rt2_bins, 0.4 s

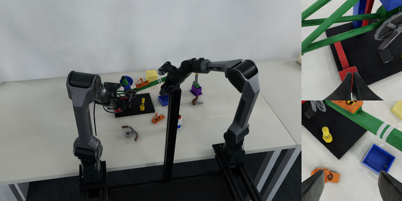R 325 -72 161, 40 34 -85, 69 -72 4, 67. L 337 171 83, 63 -23 -75, -34 -94 0, 0. Camera -688 184 1000, 74 -13 -66, -16 -99 2

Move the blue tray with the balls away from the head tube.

0 124 126 89 148 126 96 59 128 128 128 128 128 128 255
